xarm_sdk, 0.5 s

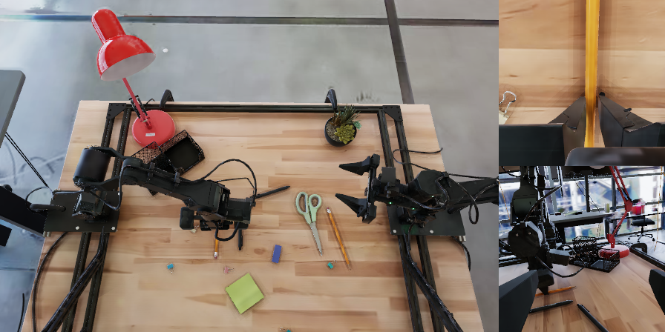R 30 -221 203, 23 97 3, 97 -23 -9, 80. L -35 106 16, 1 -1 -100, 1 -100 1, 7. Camera -304 7 1029, 41 0 -91, 1 -100 0
right.set_servo_cartesian([30.4, -221.4, 203.0, -70.2, -84.3, -33.0])
right.set_gripper_position(850)
left.set_servo_cartesian([-34.8, 105.8, 15.7, 179.6, -0.7, 0.5])
left.set_gripper_position(75)

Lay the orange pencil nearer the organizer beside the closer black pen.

right.set_servo_cartesian([30.3, -221.3, 202.5, -70.4, -84.3, -32.9])
left.set_servo_cartesian([-34.7, 107.1, 14.2, 179.8, -0.7, 0.6])
left.set_gripper_position(415)
